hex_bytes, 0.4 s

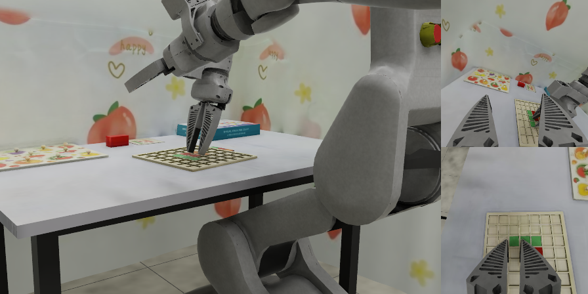R -54 198 1101, -21 95 -23, -72 1 69, 28. L -123 24 926, -54 34 77, 69 -34 64, 119. Camera 230, 0 18 98, 100 -1 0

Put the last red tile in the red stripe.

59791871B7F07F580FC1E800800800800800800031
